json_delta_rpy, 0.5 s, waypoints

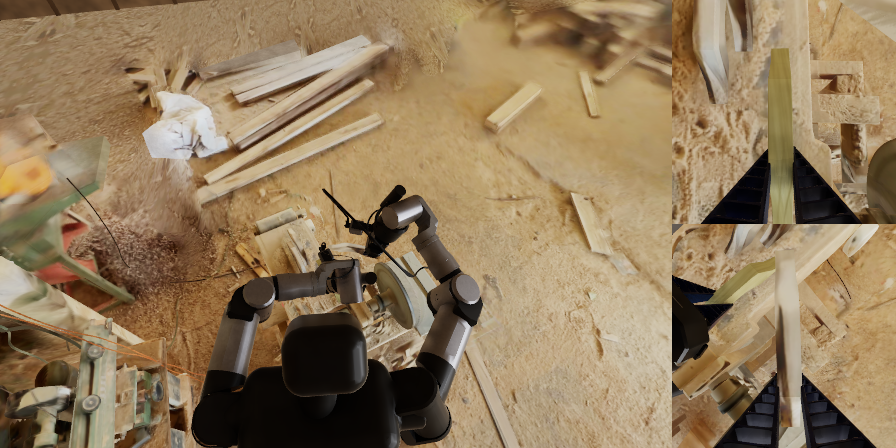R 511 -175 122, 13 40 -91, 95 -30 0, 20. L 449 -51 32, 47 19 -86, 38 -92 0, 20. Camera -117 -41 1228, 56 -3 -83, -8 -100 -2

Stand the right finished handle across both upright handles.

{"right": {"position": {"x": -3.4, "y": -18.2, "z": 2.4}, "rotation": {"roll": 0.1, "pitch": 0.1, "yaw": 0.1}, "grip": 0.00}, "left": {"position": {"x": -0.7, "y": -1.0, "z": -4.3}, "rotation": {"roll": -0.1, "pitch": 0.2, "yaw": 0.0}, "grip": 0.34}}
